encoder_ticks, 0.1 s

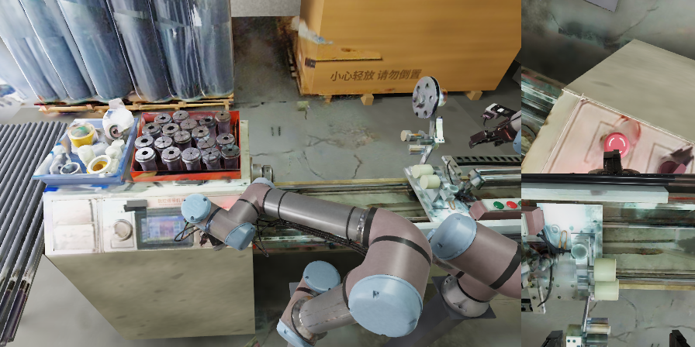R joints 45 -126 110 -94 -71 -41, 374 -341 582, 48 -1 -88, -1 100 -1, 87. L joints 146 -109 125 -111 -112 37, 172 601 387, 36 -13 -92, -29 93 -24, 0. Camera -427 496 1288, 70 -3 -71, -4 -100 0
2561,614,3295,975,1241,1576,87,3715,808,3466,785,779,2466,0

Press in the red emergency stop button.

2561,614,3295,975,1241,1576,87,3744,826,3471,809,765,2491,0
